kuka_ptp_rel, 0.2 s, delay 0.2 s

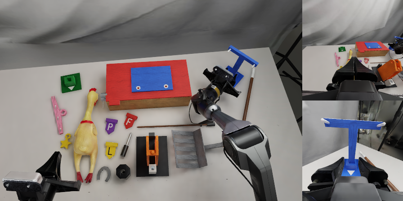R joints 16 143 -94 84 -60 -50, 573 -335 82, 66 -71 -25, -73 -68 2, 37. L joints -7 34 -27 -7 19 4, 241 266 282, 93 -16 -33, -15 -99 4, 0. Camera 94 30 899, 43 -4 -90, -9 -100 0

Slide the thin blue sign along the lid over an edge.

R: PTP_REL {A1 0.05, A2 -0.23, A3 0.37, A4 -0.07, A5 -0.03, A6 0.17}
R: GRIP(38.5)
L: PTP_REL {A1 -0.40, A2 4.49, A3 -3.60, A4 -1.33, A5 0.15, A6 1.59}
